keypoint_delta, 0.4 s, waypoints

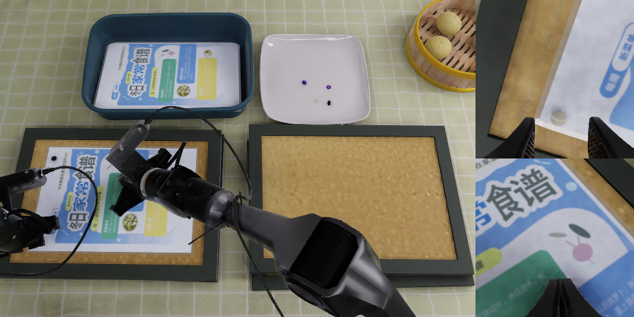R -214 824 335, -57 72 39, 57 1 82, 0. L -367 804 204, -4 100 9, 95 1 30, 30. Camera 866, 0 91 41, 100 0 0

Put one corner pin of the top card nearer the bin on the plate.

R499505499503504496503504496 L501510497504501499495501497
